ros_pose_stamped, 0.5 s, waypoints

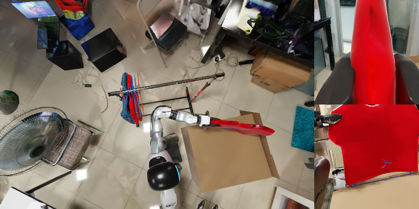R 224 -274 228, 60 76 26, 80 -58 -14, 72. L 390 178 301, 93 -35 5, -35 -94 -1, 22. Camera 18 209 1222, 4 18 -98, 97 -23 0
right_pose: {position: {x: 0.2243, y: -0.2737, z: 0.2283}, orientation: {x: -0.566, y: -0.227, z: -0.686, w: 0.397}}
right_gripper: {position: 0.0718}
left_pose: {position: {x: 0.3900, y: 0.1779, z: 0.3006}, orientation: {x: 0.676, y: -0.127, z: 0.715, w: 0.127}}
left_gripper: {position: 0.0221}

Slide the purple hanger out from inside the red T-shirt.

right_pose: {position: {x: 0.2243, y: -0.2736, z: 0.2285}, orientation: {x: -0.566, y: -0.228, z: -0.686, w: 0.397}}
right_gripper: {position: 0.0720}
left_pose: {position: {x: 0.3894, y: 0.1763, z: 0.2991}, orientation: {x: 0.680, y: -0.125, z: 0.710, w: 0.133}}
left_gripper: {position: 0.0000}
